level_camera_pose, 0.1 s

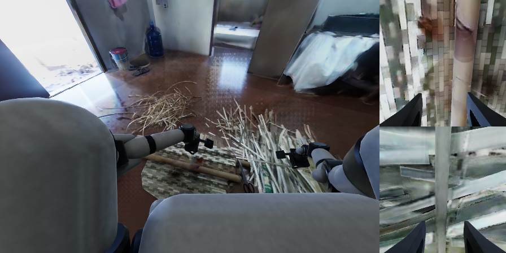R 604 701 369, 18 98 -1, 25 -4 97, 34. L 14 622 422, 6 100 3, -24 5 -97, 40. Base. Camera 791, -1 71 70, 100 1 0
R651675342518598499525496597034 L503656355506600503476505403040 B500500500

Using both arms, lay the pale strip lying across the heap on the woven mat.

R651677342518598499525496597033
